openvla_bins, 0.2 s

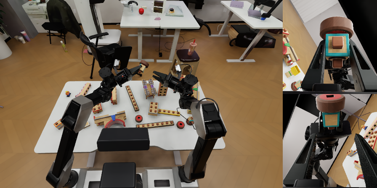R 74 -105 691, -88 -46 13, 3 22 98, 54. L -9 -142 695, 85 -51 8, 1 -14 -99, 31. Camera 804, 1 -63 -78

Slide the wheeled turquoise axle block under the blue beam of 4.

127 127 128 132 127 127 142 130 127 128 126 131 127 0
